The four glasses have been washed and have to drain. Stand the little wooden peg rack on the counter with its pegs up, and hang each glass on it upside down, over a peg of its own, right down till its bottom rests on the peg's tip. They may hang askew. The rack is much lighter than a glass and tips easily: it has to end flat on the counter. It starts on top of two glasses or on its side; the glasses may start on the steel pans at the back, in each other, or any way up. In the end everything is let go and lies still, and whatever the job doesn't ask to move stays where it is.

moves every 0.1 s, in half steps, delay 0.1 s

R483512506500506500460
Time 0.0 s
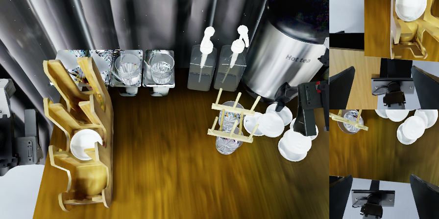C559 R582624315494587548599499514087 L425628297494588547600502509087

R465526513500512500460
R444538519498518500471
R438540516500524500492
R446534515502528500500
R448534513502532500500
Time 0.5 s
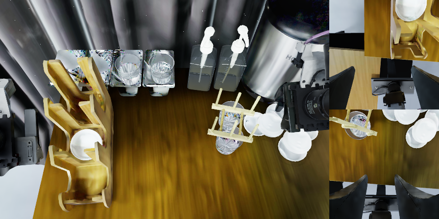C559 R572632319496588546599499510041 L425628297494588547600502509087

R446536517504534500500
R444538521502534500500
R448542521500532500500
R453542524500530500500
R462536520500528500500
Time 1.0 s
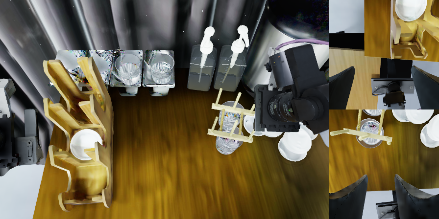C559 R558641323503589546600499494041 L425628297494588547600502509087

R468528517502524498500
R477520514502520498500
R481518512502516498500
R483516512502514498500
R483514510502510498500
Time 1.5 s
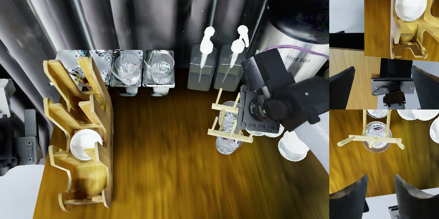C559 R553645325508589545599499485041 L425628297494588547600502509087

R483514508502510498500
R485514509502508498500
R485514509502508498500
R485514509500508498500
R489510507500506498500
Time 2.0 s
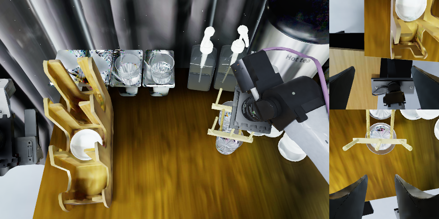C559 R550647326510589545598499481041 L425628297494588547600502509087

R493506507
R495500506
R495498506
R495500506
R495500506
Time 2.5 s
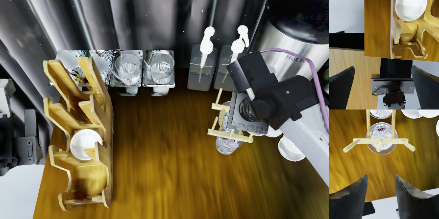C559 R550649326511589544598499479041 L425628297494588547600502509087

R498498504
R498498504
R500496504
R498498502
R500498502
